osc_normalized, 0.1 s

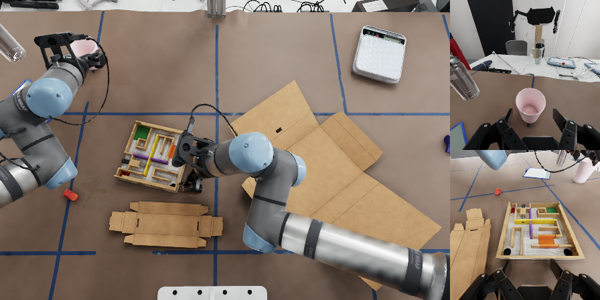R 420 78 10, 13 53 -84, 97 -23 0, 88. L 750 382 87, 82 14 -56, 17 -99 0, 88. Camera 189 -20 792, 35 -1 -94, -1 -100 1

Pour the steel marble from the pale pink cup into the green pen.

[0.000, 0.000, 0.000, 0.000, 0.000, 0.000, -1.00, 0.052, 0.006, -0.036, 0.000, 0.000, 0.000, -0.99]
